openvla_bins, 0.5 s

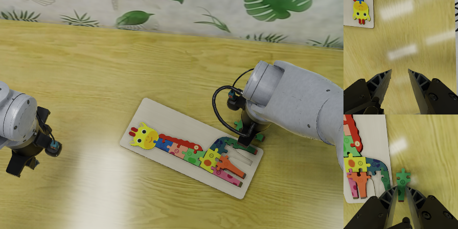R 185 37 1105, -1 33 94, 49 -83 29, 15. L -283 81 993, 0 34 94, -33 89 -32, 37. Camera 1084, 0 -34 -94

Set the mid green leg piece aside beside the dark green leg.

131 126 138 124 128 129 0 128 128 128 128 128 128 119
